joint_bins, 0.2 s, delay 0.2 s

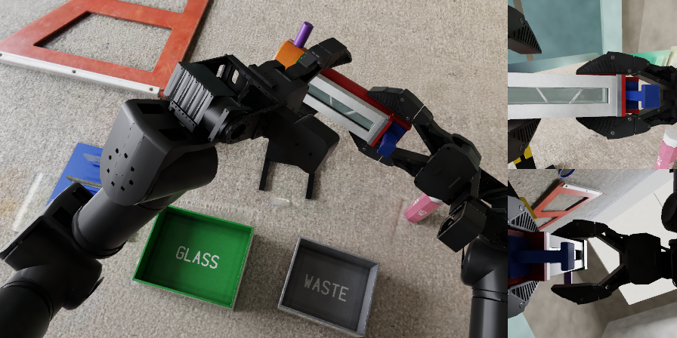R joints -14 -20 0 -88 8 -45 55, 514 -85 261, 44 90 6, 45 -27 85, 52. L joints -36 17 -34 -121 -63 17 -76, 540 -27 281, 73 -48 -48, -42 25 -88, 77. Camera 157 -5 761, 40 10 -91, 25 -97 0

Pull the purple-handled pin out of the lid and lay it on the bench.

128 127 129 128 127 128 127 89 131 133 131 114 128 132 119 184
